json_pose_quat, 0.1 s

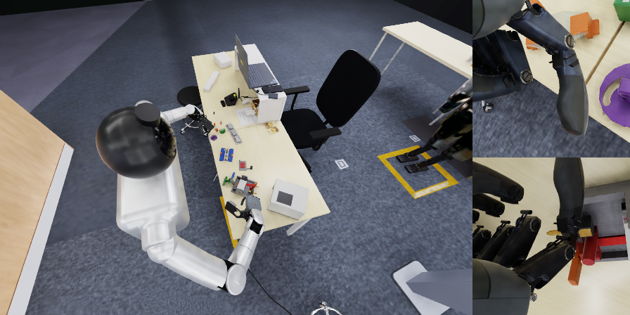R 322 -159 71, -31 13 -94, 40 92 0, 38, tips 22 90 51, 6 151 132, -22 87 78, -43 102 82, -63 120 75. L 272 444 81, -34 -40 -85, -86 -24 45, 29, tips 20 -59 62, 15 -136 137, -18 -101 59, -38 -117 63, -56 -130 67. Camera 177 -462 1081, 19 52 -83, 94 -34 0
{"right": {"position": [0.322, -0.159, 0.071], "rotation": [0.169, -0.199, -0.965, -0.032], "gripper": 0.038, "thumb": [0.022, 0.090, 0.051], "index": [0.006, 0.151, 0.132], "middle": [-0.022, 0.087, 0.078], "ring": [-0.043, 0.102, 0.082], "little": [-0.063, 0.120, 0.075]}, "left": {"position": [0.272, 0.444, 0.081], "rotation": [0.271, 0.787, -0.554, -0.024], "gripper": 0.029, "thumb": [0.020, -0.059, 0.062], "index": [0.015, -0.136, 0.137], "middle": [-0.018, -0.101, 0.059], "ring": [-0.038, -0.117, 0.063], "little": [-0.056, -0.130, 0.067]}}

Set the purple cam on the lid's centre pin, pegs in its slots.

{"right": {"rotation": [0.170, -0.198, -0.965, -0.032], "gripper": 0.040, "thumb": [0.022, 0.090, 0.050]}, "left": {"position": [0.272, 0.448, 0.082], "rotation": [0.277, 0.790, -0.546, -0.023], "gripper": 0.037}}
